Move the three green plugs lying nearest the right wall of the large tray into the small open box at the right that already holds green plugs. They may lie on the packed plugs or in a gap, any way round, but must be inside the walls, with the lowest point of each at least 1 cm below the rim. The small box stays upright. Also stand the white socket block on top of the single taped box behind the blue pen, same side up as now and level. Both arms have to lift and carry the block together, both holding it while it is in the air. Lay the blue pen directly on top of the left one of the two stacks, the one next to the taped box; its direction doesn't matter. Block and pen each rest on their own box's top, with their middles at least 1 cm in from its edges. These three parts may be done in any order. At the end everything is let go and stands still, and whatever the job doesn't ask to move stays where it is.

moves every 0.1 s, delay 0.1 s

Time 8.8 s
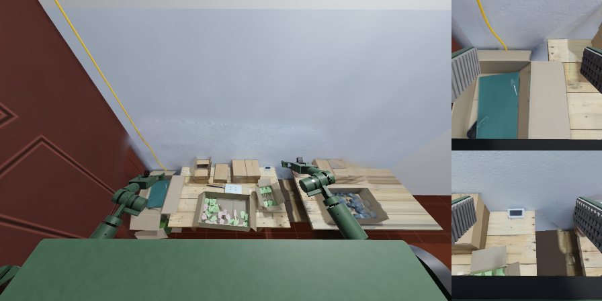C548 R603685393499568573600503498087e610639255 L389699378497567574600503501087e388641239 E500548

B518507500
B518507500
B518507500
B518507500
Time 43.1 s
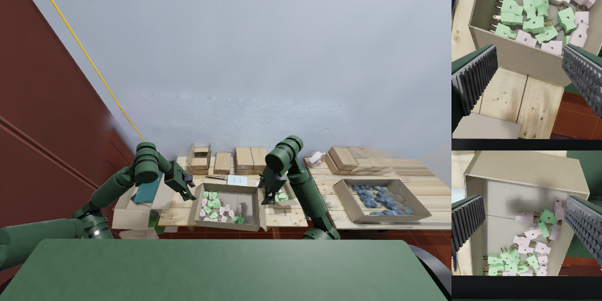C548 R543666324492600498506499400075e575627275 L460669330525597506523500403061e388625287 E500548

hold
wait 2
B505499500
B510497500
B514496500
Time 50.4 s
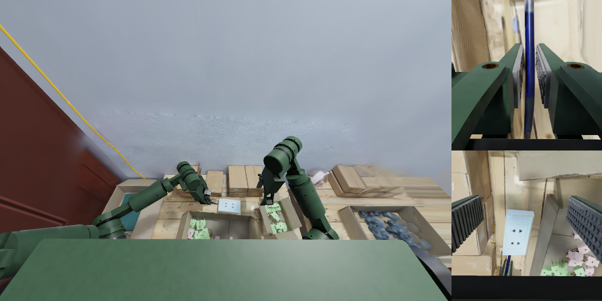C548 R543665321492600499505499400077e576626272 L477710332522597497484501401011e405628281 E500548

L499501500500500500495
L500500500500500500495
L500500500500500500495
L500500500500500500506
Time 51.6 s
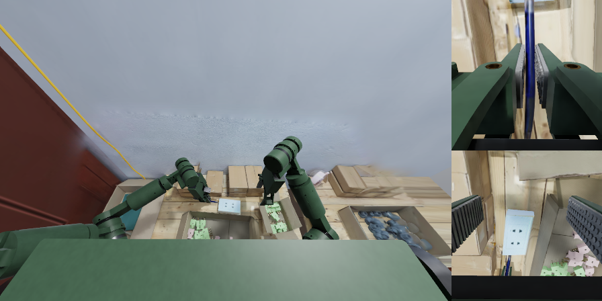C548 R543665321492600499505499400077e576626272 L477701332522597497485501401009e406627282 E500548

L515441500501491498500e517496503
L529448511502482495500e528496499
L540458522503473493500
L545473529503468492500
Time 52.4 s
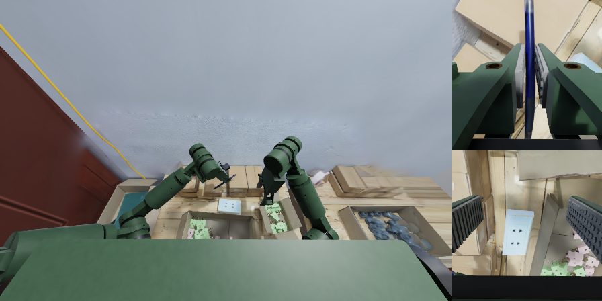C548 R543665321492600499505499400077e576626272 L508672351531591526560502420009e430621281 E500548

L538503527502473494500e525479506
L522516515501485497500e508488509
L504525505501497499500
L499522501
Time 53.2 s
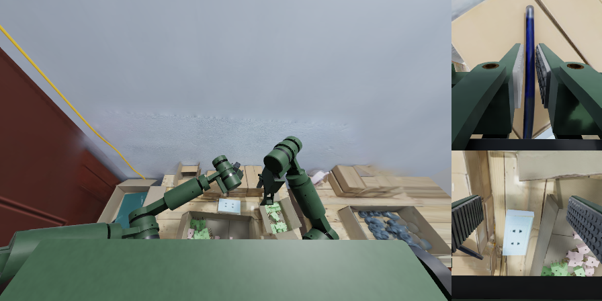C548 R543665321492600499505499400077e576626272 L520682360528588538582498443016e439616280 E500548

L499500502
hold
hold
hold
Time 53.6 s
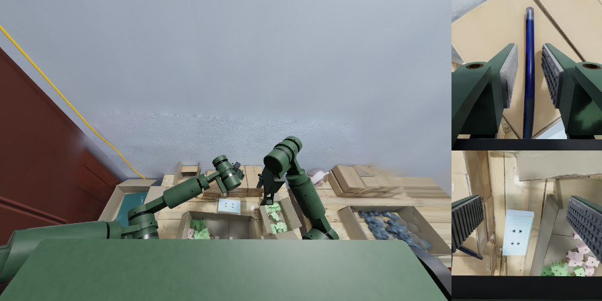C548 R543665321492600499505499400077e576626272 L520682360528588538582499443023e438616282 E500548

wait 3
L499494499500500500505
L498488498500500500505
L492481491498506501515
L486475484497512502513
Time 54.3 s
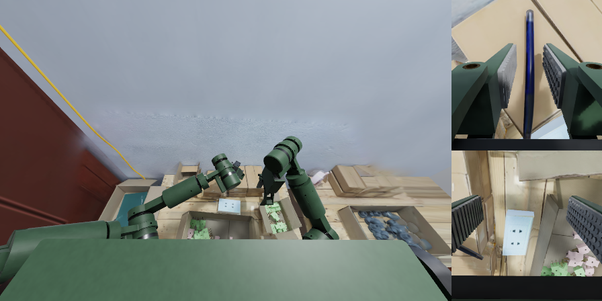C548 R543665321492600499505499400077e576626272 L519677358528589535580498440029e436616283 E500548

L479489477496523505520
L473504470494533508513
L470507470493534508519
L470508471493534508513
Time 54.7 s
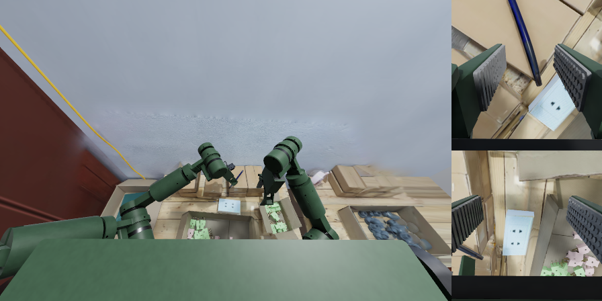C548 R543665321492600499505499400077e576626272 L509675347530594517552499415048e429616287 E500548

L470509471494535508519
L469510469493535508513
L476523473494528507515
L485534478496522506510
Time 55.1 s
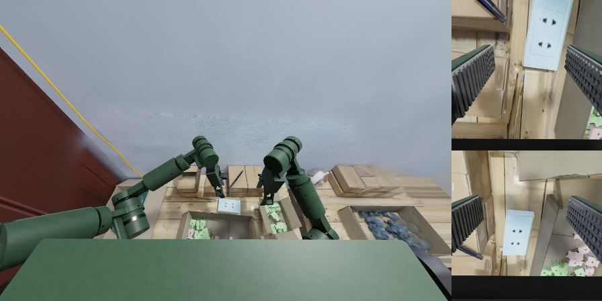C548 R543665321492600499505499400077e576626272 L496680334521598493502492400067e423613293 E500548

L495538484498512503507e509507490
L503539492e510512485
L504529493
L502518496
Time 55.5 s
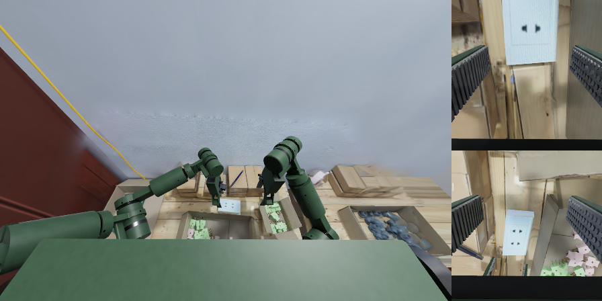C548 R543665321492600499505499400077e576626272 L495696328516598488488489401073e425615290 E500548

L501508498
hold
hold
hold
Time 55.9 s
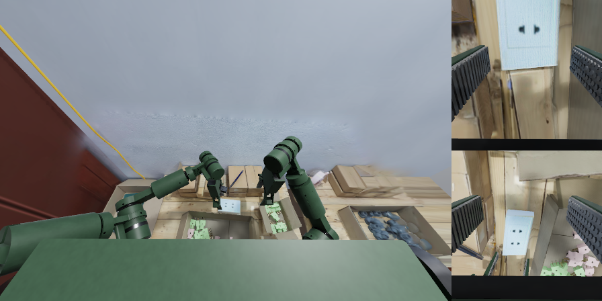C548 R543665321492600499505499400077e576626272 L495699327516598487488489401073e426616289 E500548

L501506499500501501500
L501511499
L502516498
L503521497
L502517497
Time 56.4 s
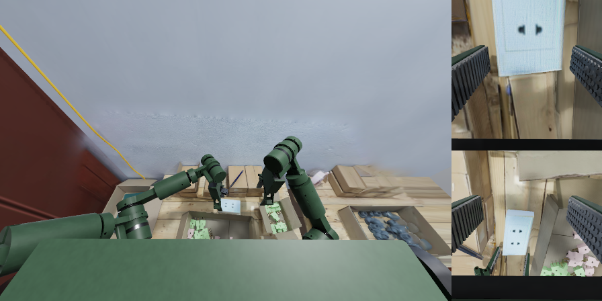C548 R543665321492600499505499400077e576626272 L496704327515598487487489401073e427616288 E500548

L501511498e508501494
L501506499500500501495e508501495
L501501498500500501495
L500500500500500500495
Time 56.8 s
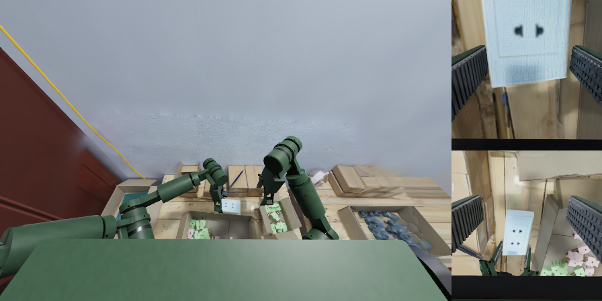C548 R543665321492600499505499400077e576626272 L496708326514598487487489401071e429616287 E500548

L500500500500500500495
L500500500500500500495
L500500500500500500495
R495503501 L495501500500500500507
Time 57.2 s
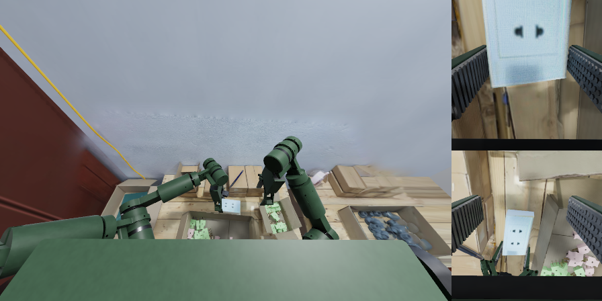C548 R543665321492600499505499400077e575626271 L496708326514598487487489401068e429617287 E500548

R489505502500500501500 L490501501
R476508503501501502500 L484501501500499499500
R465512505501501503500 L478501502500497499500
R454516506500501504500 L474501502500495500500
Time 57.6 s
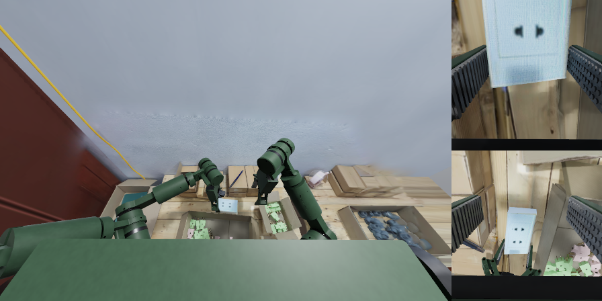C548 R535668323489599500504501400077e573626271 L491708327515598488488489401068e424620286 E500548

R446519508501501505500 L472501502500495501500
R444520508501501505500e489492503 L472501502500495500500
R443522508501502505500e490490506 L472501503500494500500
R456530507501501503496 L478501501500495500500e487510491
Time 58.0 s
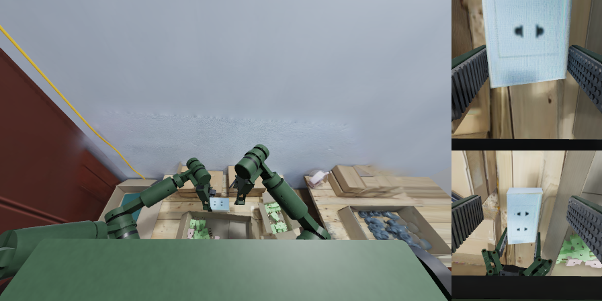C548 R508678327481598502501503400077e567623270 L477708328515598489498489401068e414625283 E500548

R468538504 L485501501500497500500e492507492
R482539501 L494501500
R491538500e505503501
R495528500e508502504
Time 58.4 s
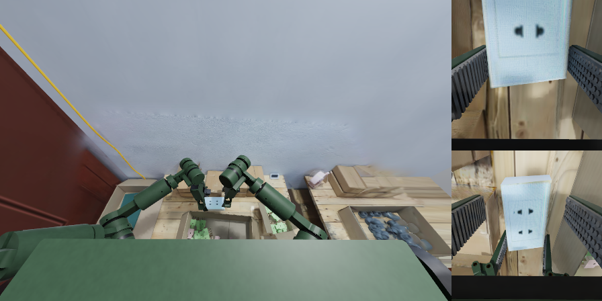C548 R499692328480598503501503400073e564621270 L474709328516598490500489401068e411627281 E500548

R499516500
R499508500
R500502500
hold
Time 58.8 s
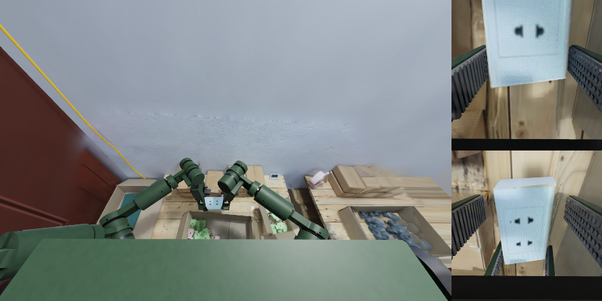C548 R498699329480598503501503400073e566621271 L474709328516598490500489401068e411627281 E500548

hold
R500506500501500502500
R500511500502500502500
R499517500
R496521500501499500500
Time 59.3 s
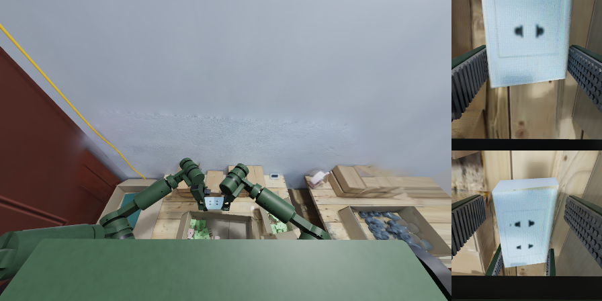C548 R498702329478598504501505400073e567623270 L474709328516598490500489401068e411627281 E500548

R497517500e504500504
R498511500e505499506
R501505501500500500495
R501501500500500500495
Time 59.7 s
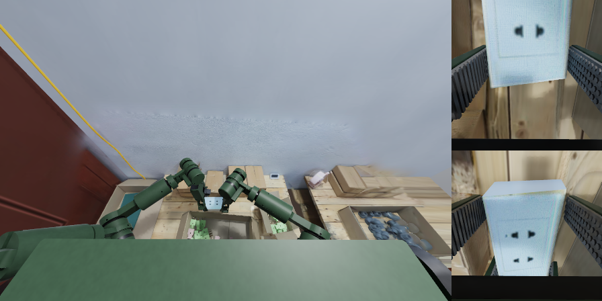C548 R496708329478597505502505400073e568623271 L474709328516598490500489401068e411627281 E500548

R500501500500500500495
R500501500500500500492
R500500500500500500495
R500500500500500500495
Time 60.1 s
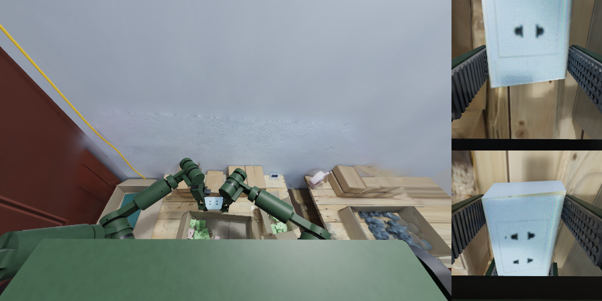C548 R496708329478597505502505400069e568623271 L474709328516598490500489401068e411627281 E500548

R500497500500500500506 L500497500
R500493500 L500493500
R500485501 L500485500
R500477501 L500477500
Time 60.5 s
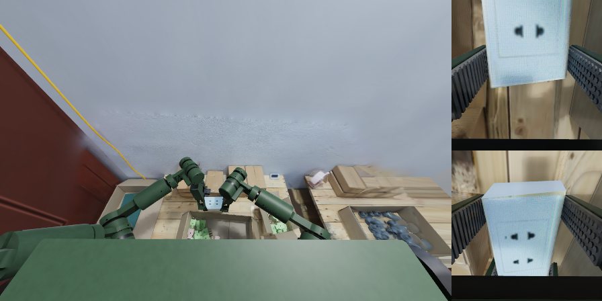C548 R496706329478597505502505400069e568622271 L474706328516598489500489401068e411627281 E500548

R500471501 L500471501
R500467501e505496511 L500467501
R500470509e504490518 L501470510
R502475519 L502475518
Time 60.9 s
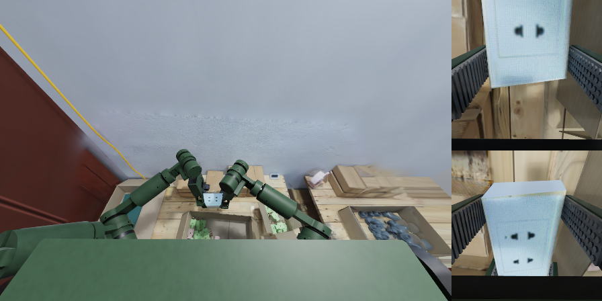C548 R496693329478597504502505400069e569620275 L474693329516598489500489401068e412625284 E500548

R503486528 L502486527
R503497534 L503497534
R504501535 L503501534
R503502533 L503502533
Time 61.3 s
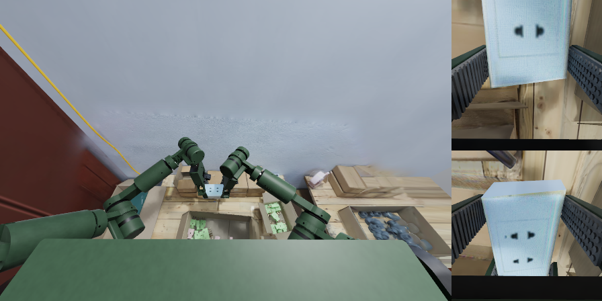C548 R497689341478597504502505400069e568613283 L475689341516598490500489401068e416617292 E500548

R502508521 L501507521
R501513510 L500513510
R501512504 L500512503
R501507501 L500507500
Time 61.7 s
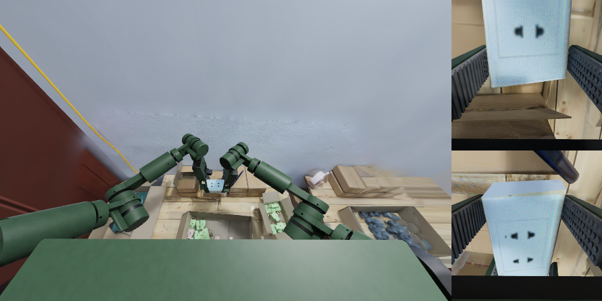C548 R498693349478597505502505400069e566607287 L476693349516598490500490401068e419610297 E500548

R500504500500500500514e504499504 L500504500500500500514
R500501500500500500512e505498504 L499502500500500500513
R502500501500500499510 L500501500500500500511
hold
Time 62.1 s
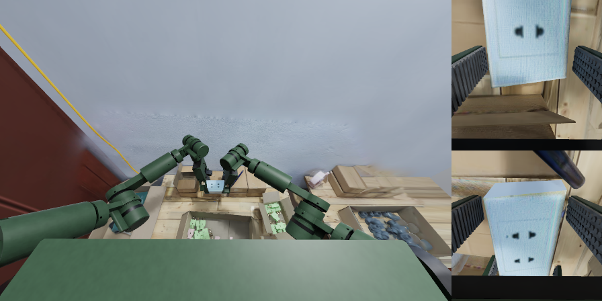C548 R498694349478597505502505400078e566607288 L476695348516598490500489401079e419610296 E500548

hold
hold
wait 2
R501495500 L499494501
R502489499 L498488502
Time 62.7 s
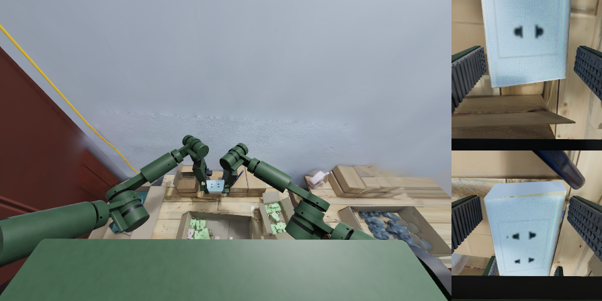C548 R498693349478598504502505400078e567607288 L476694348516598490500489401079e419610297 E500548

R505476495 L495476499
R507466490 L492466495
R506469481 L491470484
R504474472 L490474474
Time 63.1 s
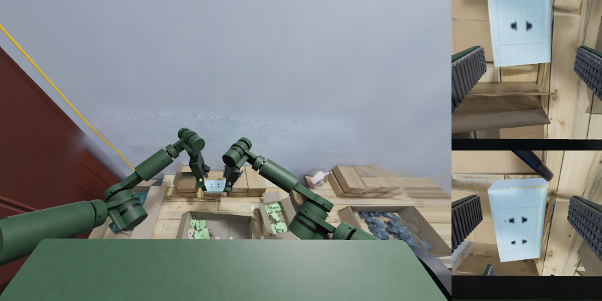C548 R501682345479598504502505400078e571609288 L473683346516598490500489401079e416611297 E500548

R502483478 L492484479
R501490487 L495491487
R501496494 L498496494
Re505501502
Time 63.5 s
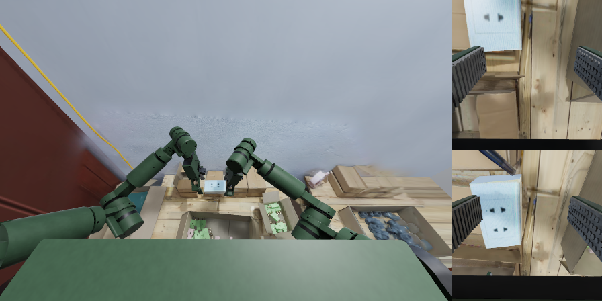C548 R502676337478598504502505400078e573614286 L470676339516598490500490401079e413616293 E500548

Re505500503
hold
hold
hold
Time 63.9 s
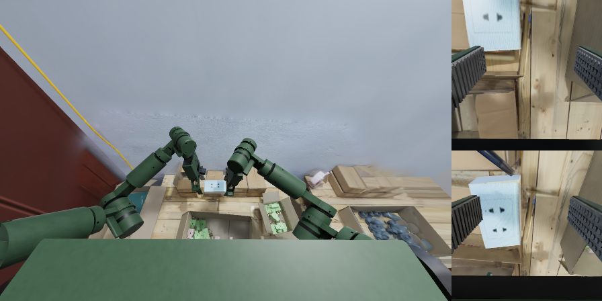C548 R502676337478598504502505400078e574613286 L470676339516598490500490401079e413616293 E500548

hold
hold
hold
hold
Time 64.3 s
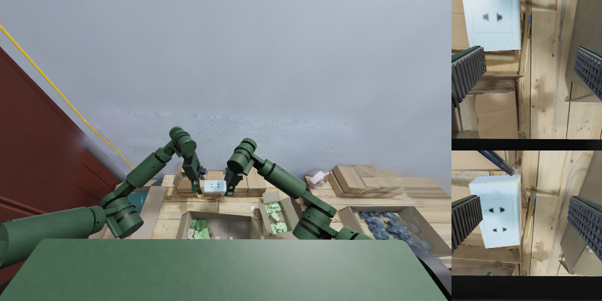C548 R502676337478598504502505400078e574613286 L470676339516598490500490401079e413616293 E500548

hold
hold
hold
hold
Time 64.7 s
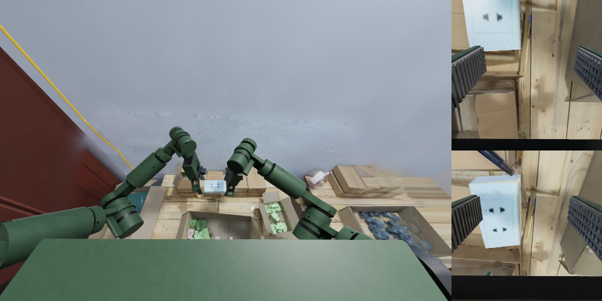C548 R502676337478598504502505400078e574613287 L470676339516598490500490401079e413616293 E500548

hold
hold
hold
hold
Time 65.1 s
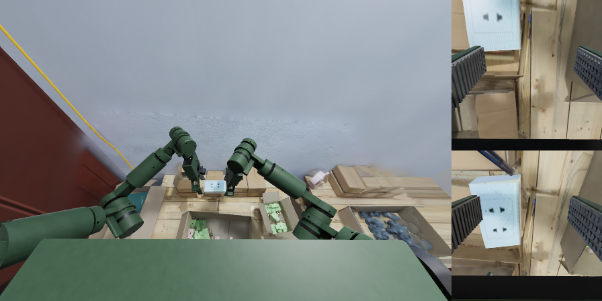C548 R502676337478598504502505400078e574613287 L470676339516598490500490401079e413616293 E500548

done
